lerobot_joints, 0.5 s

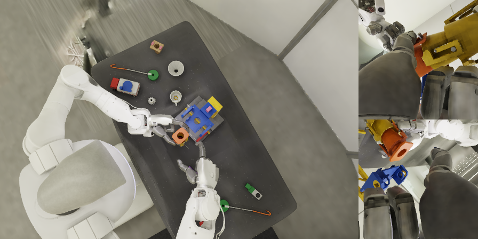R joints 123 -64 -33 111 -51 10 1, 426 -90 313, -18 67 -73, -97 -22 3, 84, tips -60 -49 198, -58 -147 197, -23 -77 97, -4 -81 91, 15 -88 82. L joints 54 -49 1 106 -46 -39 13, 431 -1 197, 20 -98 -9, 97 20 -10, 68, tips -52 60 200, -52 143 199, -21 75 100, -1 76 94, 18 83 84. Camera 385 -87 1322, 8 14 -99, 87 -50 0
{"right_j1.pos": 123.5, "right_j2.pos": -64.4, "right_j3.pos": -32.6, "right_j4.pos": 110.5, "right_j5.pos": -50.5, "right_j6.pos": 9.9, "right_j7.pos": 1.3, "right_grip.pos": 89, "right_thumb_x.pos": -59.9, "right_thumb_y.pos": -49.5, "right_thumb_z.pos": 198.2, "right_index_x.pos": -58.3, "right_index_y.pos": -147.3, "right_index_z.pos": 196.7, "right_middle_x.pos": -23.1, "right_middle_y.pos": -77.4, "right_middle_z.pos": 96.7, "right_ring_x.pos": -3.6, "right_ring_y.pos": -80.5, "right_ring_z.pos": 90.8, "right_little_x.pos": 15.5, "right_little_y.pos": -87.7, "right_little_z.pos": 82.0, "left_j1.pos": 54.3, "left_j2.pos": -48.5, "left_j3.pos": 1.5, "left_j4.pos": 105.9, "left_j5.pos": -45.5, "left_j6.pos": -39.2, "left_j7.pos": 13.4, "left_grip.pos": 69, "left_thumb_x.pos": -52.5, "left_thumb_y.pos": 60.3, "left_thumb_z.pos": 200.3, "left_index_x.pos": -52.4, "left_index_y.pos": 142.6, "left_index_z.pos": 199.1, "left_middle_x.pos": -20.6, "left_middle_y.pos": 75.4, "left_middle_z.pos": 100.5, "left_ring_x.pos": -1.0, "left_ring_y.pos": 76.1, "left_ring_z.pos": 94.2, "left_little_x.pos": 18.2, "left_little_y.pos": 82.8, "left_little_z.pos": 84.5}

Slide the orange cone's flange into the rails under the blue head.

{"right_j1.pos": 123.5, "right_j2.pos": -64.5, "right_j3.pos": -32.6, "right_j4.pos": 110.6, "right_j5.pos": -50.6, "right_j6.pos": 9.9, "right_j7.pos": 1.4, "right_grip.pos": 91, "right_thumb_x.pos": -59.8, "right_thumb_y.pos": -49.8, "right_thumb_z.pos": 198.2, "right_index_x.pos": -58.1, "right_index_y.pos": -146.9, "right_index_z.pos": 196.8, "right_middle_x.pos": -23.1, "right_middle_y.pos": -77.5, "right_middle_z.pos": 96.7, "right_ring_x.pos": -3.6, "right_ring_y.pos": -80.5, "right_ring_z.pos": 90.8, "right_little_x.pos": 15.5, "right_little_y.pos": -87.7, "right_little_z.pos": 82.0, "left_j1.pos": 54.7, "left_j2.pos": -47.7, "left_j3.pos": 1.9, "left_j4.pos": 104.6, "left_j5.pos": -45.1, "left_j6.pos": -38.8, "left_j7.pos": 13.2, "left_grip.pos": 26, "left_thumb_x.pos": -52.6, "left_thumb_y.pos": 60.0, "left_thumb_z.pos": 200.3, "left_index_x.pos": -52.5, "left_index_y.pos": 142.7, "left_index_z.pos": 199.1, "left_middle_x.pos": -20.6, "left_middle_y.pos": 75.4, "left_middle_z.pos": 100.5, "left_ring_x.pos": -1.0, "left_ring_y.pos": 76.1, "left_ring_z.pos": 94.3, "left_little_x.pos": 18.2, "left_little_y.pos": 82.8, "left_little_z.pos": 84.5}
